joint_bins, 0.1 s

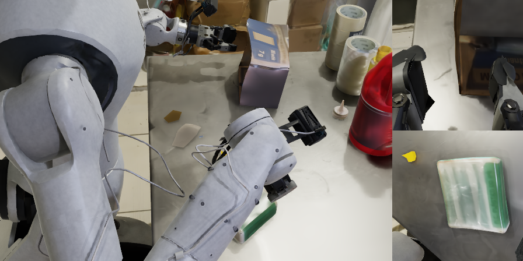R joints -60 -37 63 -125 -11 24 73, 358 -123 174, 25 56 -79, 43 -80 -43, 120. L joints 106 -72 -121 -90 71 -38 4, 396 479 91, 97 -14 -18, -14 -99 -1, 52. Camera 146 -758 874, 8 73 -68, 99 -11 0

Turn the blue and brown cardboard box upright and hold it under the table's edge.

132 127 120 128 120 131 131 255 125 128 130 130 128 129 127 108
